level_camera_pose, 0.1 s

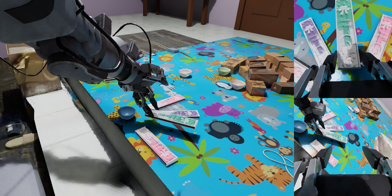R 23 262 522, 53 61 58, 84 -45 -29, 72. L 31 468 706, 52 81 -26, -43 -1 -90, 48. Camera 530, 0 49 87, 100 0 0
R506565381553561558584455471072 L508617427552581474457499410048

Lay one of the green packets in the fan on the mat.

R506566381553561558584455471073 L510621424551582474455499411005
